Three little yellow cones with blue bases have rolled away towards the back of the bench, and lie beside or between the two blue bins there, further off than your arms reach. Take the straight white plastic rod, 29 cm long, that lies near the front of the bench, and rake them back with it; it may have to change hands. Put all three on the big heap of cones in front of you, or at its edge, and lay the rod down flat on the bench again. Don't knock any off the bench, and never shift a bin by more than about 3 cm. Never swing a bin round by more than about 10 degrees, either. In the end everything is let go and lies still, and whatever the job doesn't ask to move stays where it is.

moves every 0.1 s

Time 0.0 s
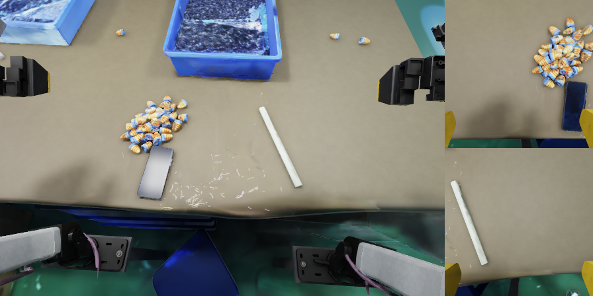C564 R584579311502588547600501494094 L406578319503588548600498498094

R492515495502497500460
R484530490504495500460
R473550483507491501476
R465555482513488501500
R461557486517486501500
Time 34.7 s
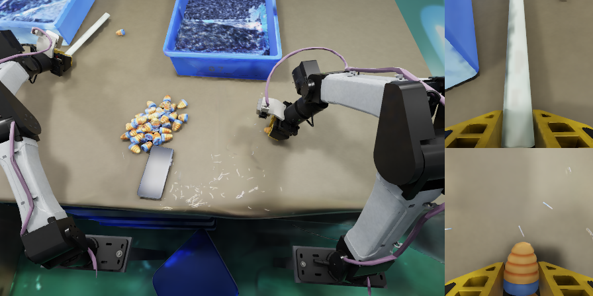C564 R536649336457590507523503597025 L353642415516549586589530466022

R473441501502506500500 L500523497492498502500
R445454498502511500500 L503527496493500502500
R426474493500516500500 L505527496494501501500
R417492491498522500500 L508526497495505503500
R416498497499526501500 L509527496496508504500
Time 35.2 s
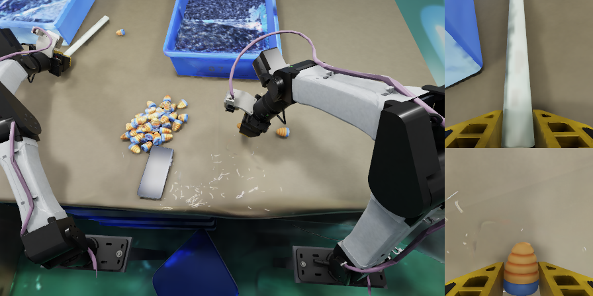C564 R510638330459591511530502595025 L353643414513552584587534465022

R417499504501529501500 L512530495496511506500
R416500510502531501500 L515530495497514508500
R414501512503531501500 L518529496499517509500
R415502510503531502500 L521529497499518510500
R420502509502530502500 L523529497500519509500
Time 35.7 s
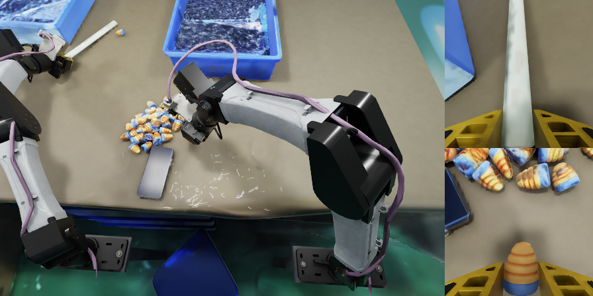C564 R474638327464590522554501584025 L355643414517552583576547455022

R426503507501529501500 L524529497500519509500
R455517505501523500500 L526529496499519507500
R483531502500518499500 L527530494498518505500
R505539502499513497500 L529530492496517503500
R508539509501509498500 L530530489495516501500
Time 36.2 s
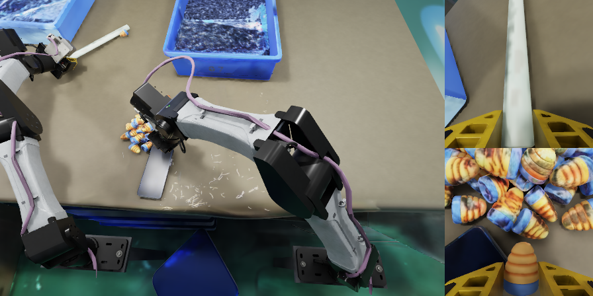C564 R458645324469591527568501573025 L360643414525552582561557445021

R502527512502506500500 L530530487493515500500
R499517512503504501500 L531529485492515499500
R497508513503504502514 L530528483491515499500
R498505512503503502512 L530526482490515499500
R500490511503503501507 L530523481490514500500
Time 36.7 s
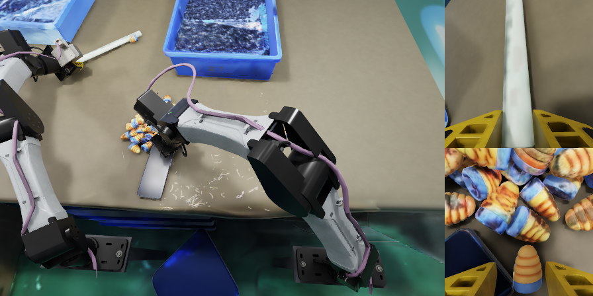C564 R458649325469591529570501571038 L366645411534555576549559436022

R501475510502503500500 L530522480490514500500
R514462510502500500535 L530522479491514500500
R526450511502497501535 L529521477491515500500
R553459512502490501519 L527521476490515500500
R573468512502485502500 L526520476490514500500
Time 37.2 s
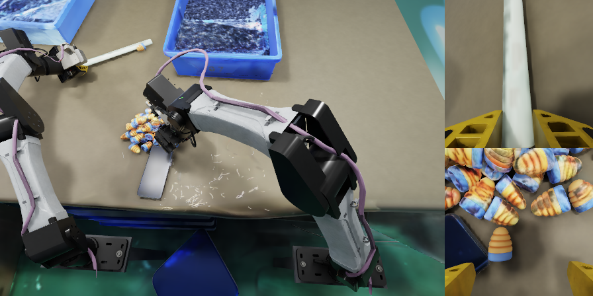C564 R470641327471592527569501573072 L372646407540560569537559428022

R583480511503480502500 L525519475490514501500
R579487513504477504500 L526519475491514501500
R572488512505474505500 L525518475491514501500
R569487510505472506500 L524518475491514501500
R569486510505471506500 L523517474491514501500
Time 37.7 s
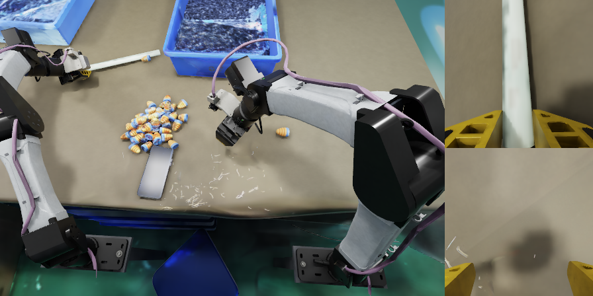C564 R507640333467592519554502584072 L376647402545565561523558422021

R571487508505470506500 L522516474492514501500
R573490504504470504500 L522516473492514501500
R574492499503469504500 L521515473492514501500
R565496495502471503500 L520515474492513501500
R556498495501473504500 L518514475493512500500
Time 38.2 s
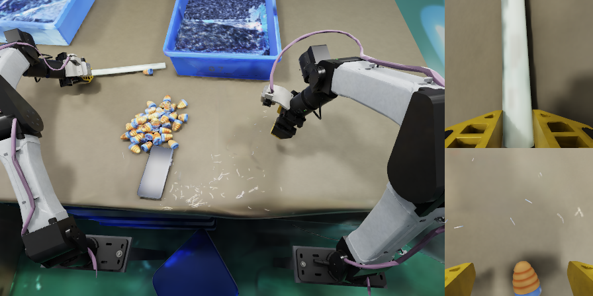C564 R541640337461591513533501594072 L380647397549569554508558419021

R530513495501478504500 L516514475493509499500
R511529493500483504500 L514513474493506499500
R497535488499488504500 L512513478493504498500
R494533488498492503500 L509512485494502498500
R495519494500495503500 L506512491496502498500
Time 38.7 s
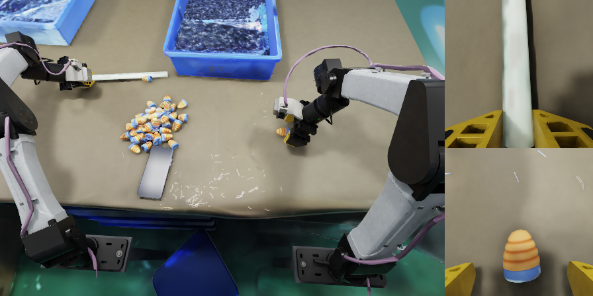C564 R548649335459591506519502598072 L382648392551571549503556417021

R495508500501497503500 L506512492495501498500
R495503500501498503500 L506511492495501498500
R495502498499498503500 L507511492495501497500
R496502496498498503500 L506511492495501498500
R495502495498498503500 L506511492495501498500
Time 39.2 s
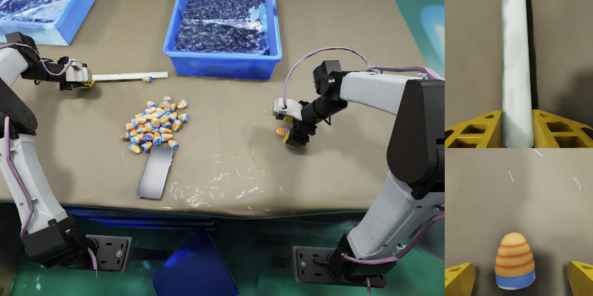C564 R548650336458590509517499598072 L382648392551571550502556417021

R496502495498498503500 L506510493496501498500
R497502496498499502500 L505510493496501498500
R498502496 L505510494496500498500
R499501497 L504510495496500498500
R500500497 L504509495496500498500
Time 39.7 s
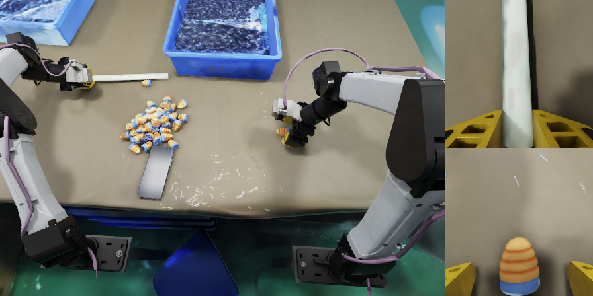C564 R547651335456589507516500599072 L383648391551571549502556417021

L503509496496500498500
L502509496496500498500
L501509498497500499500
L500508499
L499508501
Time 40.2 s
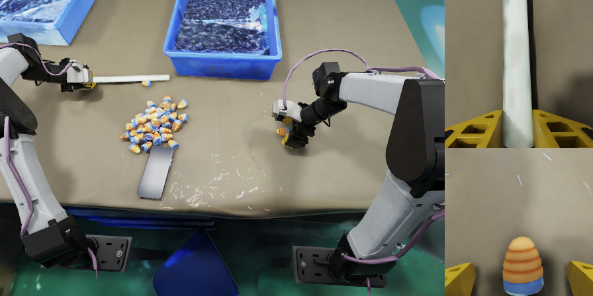C564 R547651335456590506516501599072 L384648390553571546502553416020

L498507502
L498507502
L498507502
L498507502
L498506502
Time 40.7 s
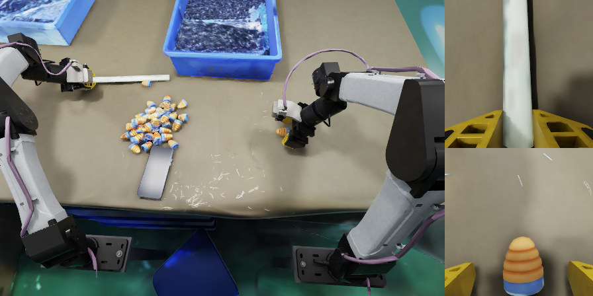C564 R547651335456590506516501599072 L384648390553571546502553415020

L498507501
L499507501
L499507501
L499507501
R500501501500500500474 L499507501500499500490
R500502501500500500474 L499507501
R500502501500500500460 L499507501
R500502501500500500460 L499507501
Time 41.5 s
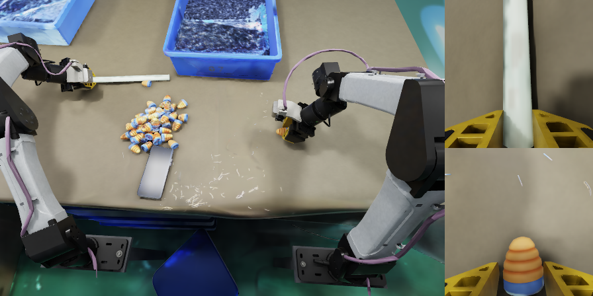C564 R547651335456590506516501599032 L384648390553571546503553415020

R500502501500500500466 L499507500
R500501501500500500472 L498507500
R500502501500500500472 L499507500
R500502501500500500472 L498507500
R500486501 L493497492495493495490
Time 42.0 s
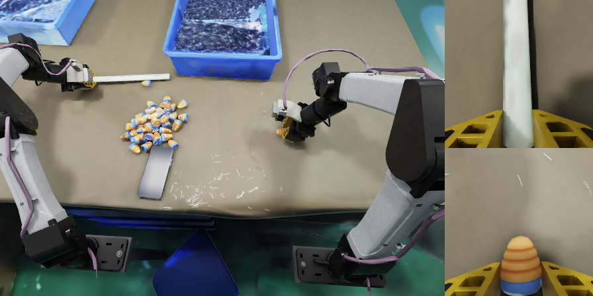C564 R547651335456590506516501599029 L384648390554570547504553416020

R500471501 L489487484491487490490
R491454502 L488483477486480486490
R482439505502502500490 L490479470481474484490
R455448504503505500490 L493480467477468484490
R433463502502508500490 L495480469476465486490
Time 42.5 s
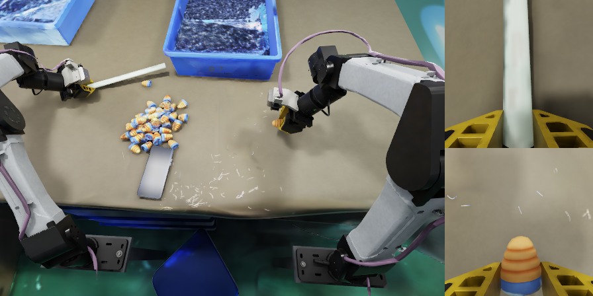C564 R538639335456589505516502599029 L384649381555570546532533411020

R420482500501511500490 L496479473477463488490
R418490506501514499490 L496479476478462489490
R421491515503517500490 L494483483481467493490
R421492521504519500490 L492487489485472496490
R420495522504519500490 L491493496489480499490
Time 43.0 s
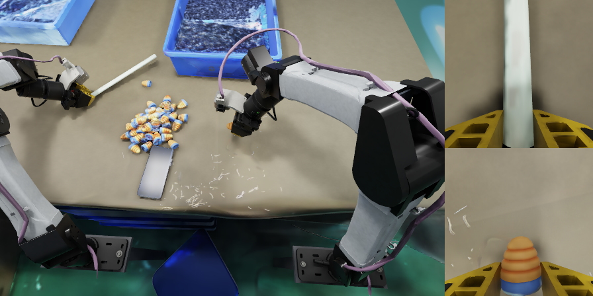C564 R504638332458590506523504597029 L385650373548575545565503424020

R419496520504519500490 L492500496490485501490
R418495520504519501490 L493500496492490503490
R418494519504519501490 L493500496494493504490
R426496518504518501490 L493500495495495505526
R436498514503517501490 L493499495496496505526
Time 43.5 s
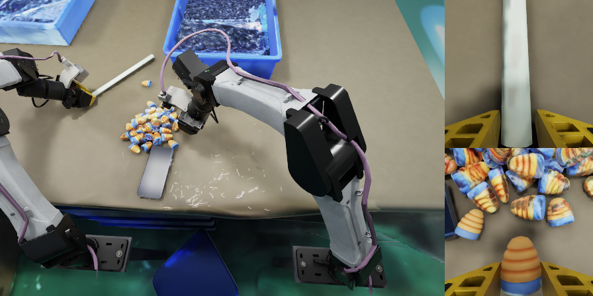C564 R470640335459590514536502593029 L386650373548576545571497430035

R466512507501514500490 L492483495496496505518
R490524502501511499490 L489467496497496506500
R503528502501508499490 L498454500498499507518
R502526506503506500490 L508442504501503506518
R496509511506505503490 L536442516507513506509
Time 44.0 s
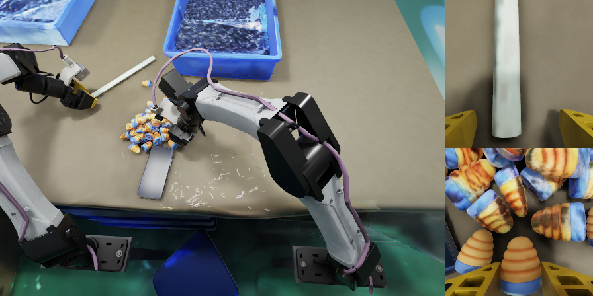C564 R466650332464592513543504590029 L387648372545581537571493429062

R492500514507504504490 L560446527512522505500
R494497513506503504514 L577453532515529505500
R495494513505503503512 L581461533516531505500
R495480513505503503511 L575470530514530504500
R496466511504503502500 L570475526513529503500
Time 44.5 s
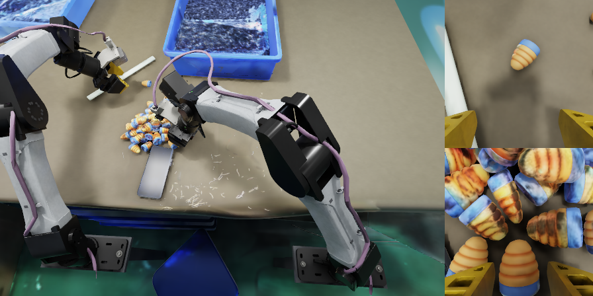C564 R465651333463592515544503590041 L419641383552581527541505409062

R503446506504503502532 L550484519512522501500
R510430500504504502532 L533491512510515500500
R532430487503506502517 L515499505508508499500
R547429478504508503500 L503503506508504499500
R554438475504509503500 L499502507509502498500
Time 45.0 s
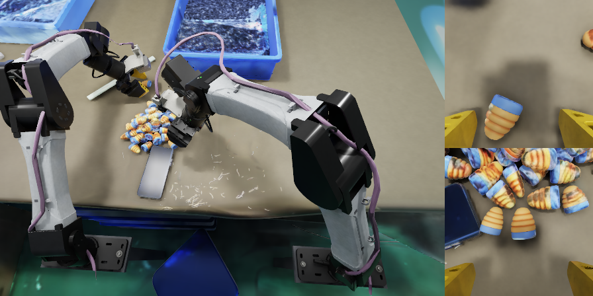C564 R474634327464592517547503588072 L432650384555581519525505403062

R552449479504509502500 L499498509510502498500
R537463487504507502500 L498488512511502498500
R528474490503506501500 L496487513511501501500
R517482496503504501500 L497487513510501503500
R510485500503503501500 L496487512509501504500
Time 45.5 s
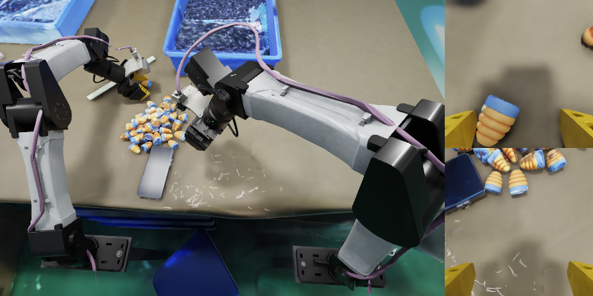C564 R486625321464591520553502585072 L432652384559578520526505404062

R505486503503503502500 L495487511509501504500
R504485503503502502500 L495487511509501504500
R504485503503502502500 L495487511509501504500
R504485503504502502500 L495487511509501504500
R503486502503502502500 L495488511509501504500
R502490502503501501500 L495488511509501504500
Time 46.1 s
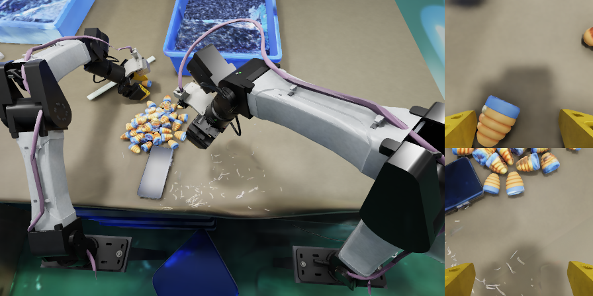C564 R487621321463590523554501584072 L432652384560578521526506404062

R500495502 L495487511508501504500
L495488511508501504500
L495488510508501504500
L495488511508501504500
L495488511508501504500
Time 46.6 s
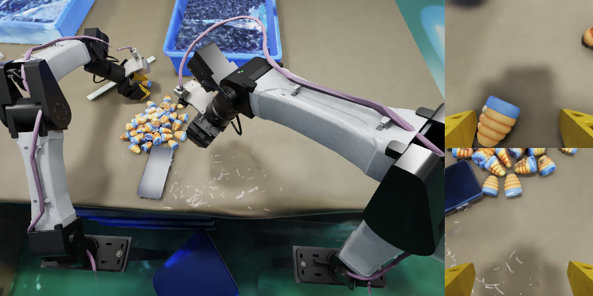C564 R488621322464590524554500584072 L432652384560578521526506404062

L495490511508501504484
L495492511508501504484
L495492510507501504460
L495492509507500504460
L495492508506500504468
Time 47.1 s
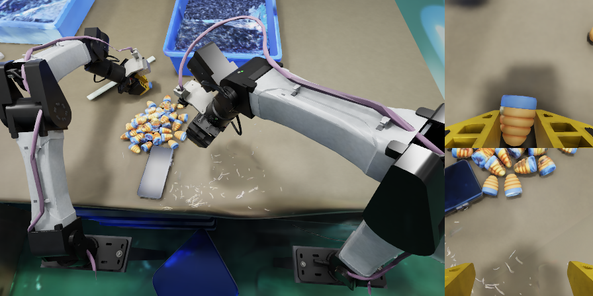C564 R488621322464590524554500584072 L432652385559578522525509404024

L496492507505500503477
L496491506505500503477
L496491506505500503477
L496477506505500503490
L496462506504500503490
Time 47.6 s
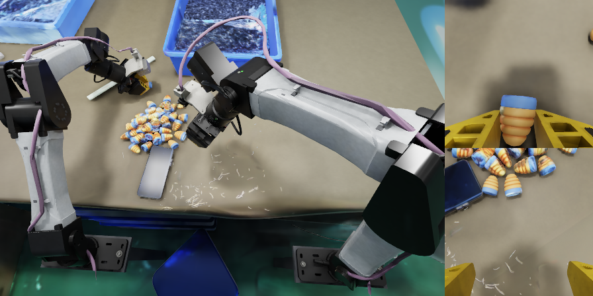C564 R488621322464590524554500584072 L432652385558578523525510404024

L496449497503502503490
L497437487502503501490
L499444462500506499490
L500448443499509499490
L500457440500509499490
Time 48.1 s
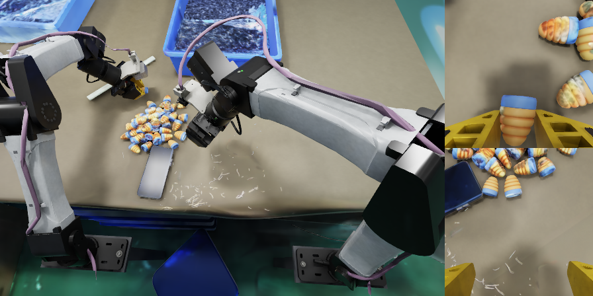C564 R487621322463590524554500584072 L431647373555583513519503402024

R500502500 L499466451502509498490
R500502500 L498486473505506498490
L498502487506504497490
L498503497507501497490
L499498501509500497490
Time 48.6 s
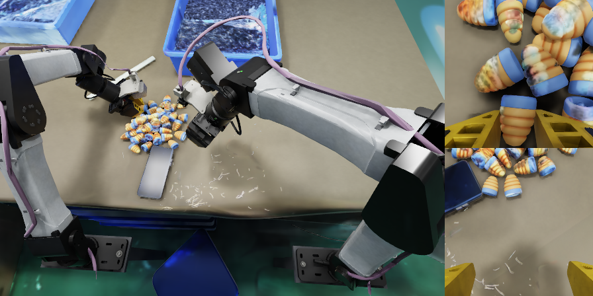C564 R487621322464590524554500584072 L431652360556583507512500401024

L500490503507500497505
L500490503506500498500
L499490503504500499514
L499489502503500499513
L498472501502500499509
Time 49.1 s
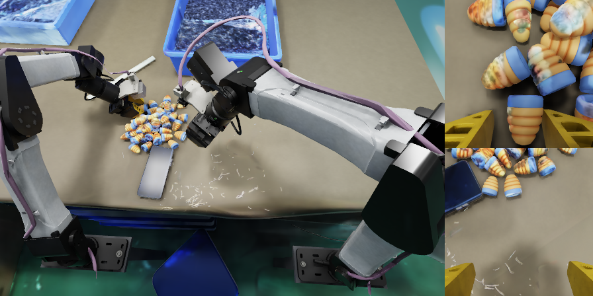C564 R487621322464590524554500584072 L431652361556582512512506401036

L499456497
L494433495499501499536
L490412495500502499536
L478405490500504500519
L466409479497506501500
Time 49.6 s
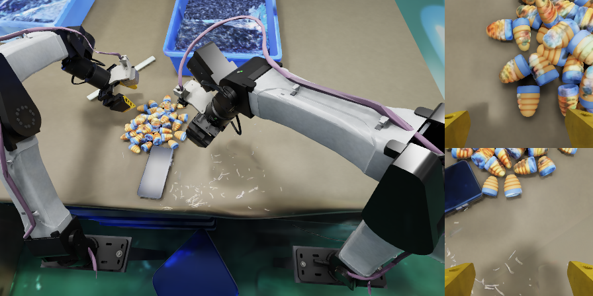C564 R487621322464590524554500584072 L427637362553584508509504400072

L465426473495506501500
L471442470493506501500
L488464472493505499500
L498478477494503497500
L502485482495501496500
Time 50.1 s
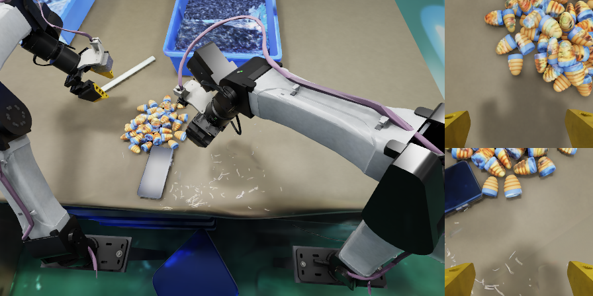C564 R487621322463590524554500584072 L417623358550587503504501400072

L503485488497500496500
L503485491498500496500
L504485492499500496500
L503485495500500496500
L503486498501499497500
